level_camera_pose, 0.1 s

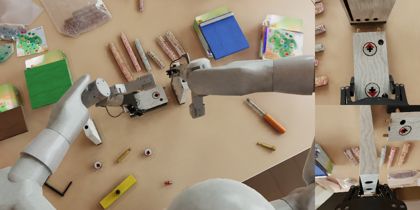R 66 955 409, -18 87 47, -94 -1 -35, 20. L -68 1064 325, 46 87 17, 35 0 -94, 64. Camera 1126, 0 96 28, 100 0 0
R516739352482587547406499465020 L483766331546587517535500406064

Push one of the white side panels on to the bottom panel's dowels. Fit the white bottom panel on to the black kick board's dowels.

R516739352482587547406499465000 L483766331546587518535500406023
